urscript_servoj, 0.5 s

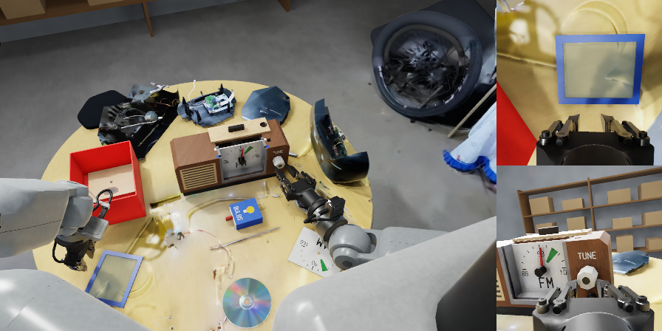R joints -52 53 -28 95 38 18 40, 554 -97 85, 98 18 -13, 16 -98 -10, 31. L joints 130 47 -45 -84 -12 -1 33, 466 458 34, 9 15 -99, -87 50 0, 34. Camera -6 195 891, 58 -20 -79, -33 -94 0
servoj([-0.9048, 0.9263, -0.4851, 1.6651, 0.6630, 0.3131, 0.6900]) # right
rq_move(167) # right
servoj([2.2638, 0.8138, -0.7839, -1.4720, -0.2125, -0.0103, 0.5841]) # left
rq_move(158) # left

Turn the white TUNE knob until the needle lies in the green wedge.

servoj([-0.9664, 0.9655, -0.3887, 1.6754, 0.9957, 0.5091, 0.5097]) # right
rq_move(125) # right
rq_move(157) # left
